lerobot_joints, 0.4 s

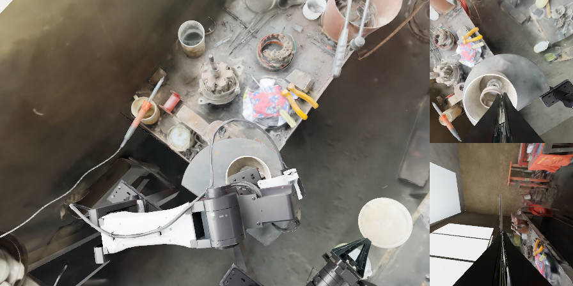R joints -7 40 25 20 0 85, 309 -270 315, 99 -13 8, 7 -10 -99, 3. L joints -43 101 126 -91 -6 -8, 276 -5 330, 37 -20 -91, -55 -83 -4, 5. Camera 240 96 982, 8 6 -99, 59 -81 0
{"right_j1.pos": -7.4, "right_j2.pos": 40.3, "right_j3.pos": 24.5, "right_j4.pos": 20.4, "right_j5.pos": -0.2, "right_j6.pos": 85.2, "right_grip.pos": 3, "left_j1.pos": -43.2, "left_j2.pos": 100.9, "left_j3.pos": 126.0, "left_j4.pos": -91.4, "left_j5.pos": -6.2, "left_j6.pos": -7.8, "left_grip.pos": 5}

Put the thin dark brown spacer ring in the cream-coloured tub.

{"right_j1.pos": -7.4, "right_j2.pos": 40.3, "right_j3.pos": 24.5, "right_j4.pos": 20.4, "right_j5.pos": -0.2, "right_j6.pos": 85.2, "right_grip.pos": 0, "left_j1.pos": -39.2, "left_j2.pos": 102.2, "left_j3.pos": 124.5, "left_j4.pos": -94.0, "left_j5.pos": -5.8, "left_j6.pos": -1.7, "left_grip.pos": 0}
